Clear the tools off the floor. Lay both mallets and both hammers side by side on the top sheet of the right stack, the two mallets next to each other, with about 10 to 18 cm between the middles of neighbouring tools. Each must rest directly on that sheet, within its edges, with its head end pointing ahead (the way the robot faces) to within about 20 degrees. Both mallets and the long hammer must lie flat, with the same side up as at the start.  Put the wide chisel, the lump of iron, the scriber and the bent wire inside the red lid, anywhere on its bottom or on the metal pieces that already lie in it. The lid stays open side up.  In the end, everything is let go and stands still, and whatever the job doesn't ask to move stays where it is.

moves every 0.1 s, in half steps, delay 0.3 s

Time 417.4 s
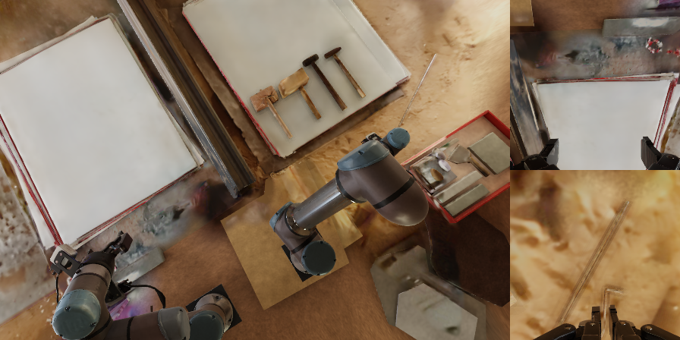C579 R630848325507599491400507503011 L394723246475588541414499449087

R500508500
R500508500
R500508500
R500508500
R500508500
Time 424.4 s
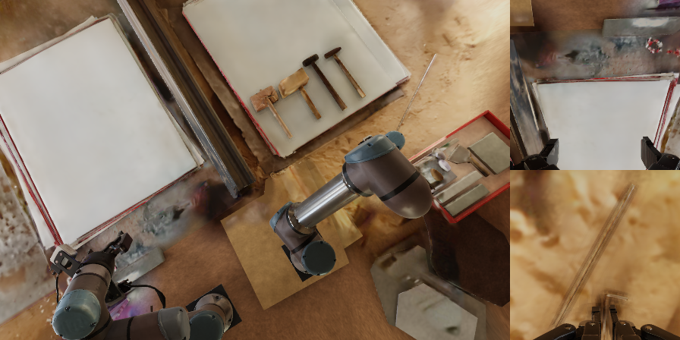C579 R630857325507599491400507503011 L394723246475588541414499449087

hold
R500500500499500501488
R500500500499500501488
R500500500499500501488
hold
R500500500500500500494
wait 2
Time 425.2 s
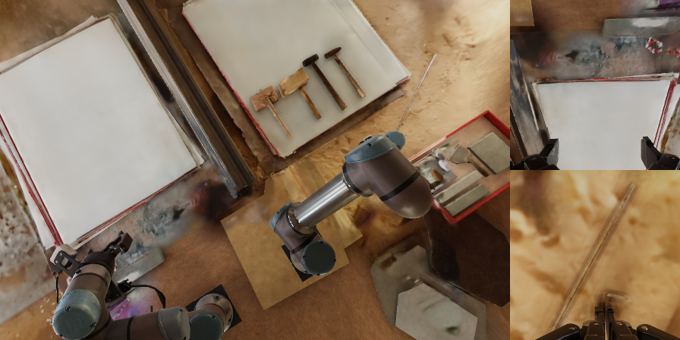C579 R630857325506599491400506503003 L394723246475588541414499449087

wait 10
R500492500
R500484500
R500462500
R501440501
R518416498
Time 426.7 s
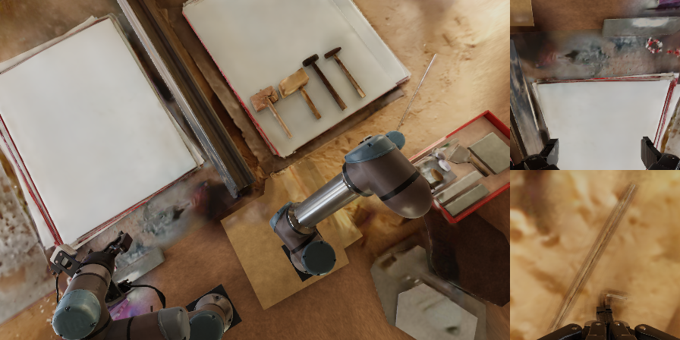C579 R630857325506599491400506503002 L394723246475588541414499449087

R535396495
R555398492501502501498
R570404490
R578414488
R582422487501504501498
